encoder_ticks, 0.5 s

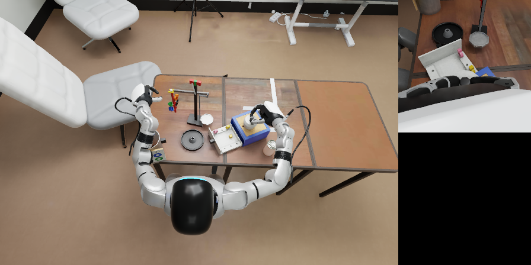R joints -29 -68 23 32 10 -5 38, 409 -253 182, 8 76 -65, 99 -10 1, 14, tips -19 122 166, -20 146 170, -20 111 95, -39 113 88, -57 125 83. L joints -44 32 -14 12 30 62 -33, 495 195 228, 47 -61 -64, 81 58 5, 23, tips 5 117 169, 5 152 171, 13 112 98, 34 115 95, 53 125 92. Camera -173 -20 1067, 49 1 -87, 4 -100 0
1714,1275,2313,2409,2166,1994,2485,14,-19,122,166,-20,146,170,-20,111,95,-39,113,88,-57,125,83,1544,2414,1885,2183,2385,2752,1678,23,5,117,169,5,152,171,13,112,98,34,115,95,53,125,92

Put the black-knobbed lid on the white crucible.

1630,1341,2331,2575,2119,1924,2494,0,-19,121,166,-20,146,170,-20,111,95,-39,113,88,-57,125,83,1544,2414,1885,2183,2385,2752,1678,26,5,118,169,5,152,171,13,112,98,34,115,95,53,125,92
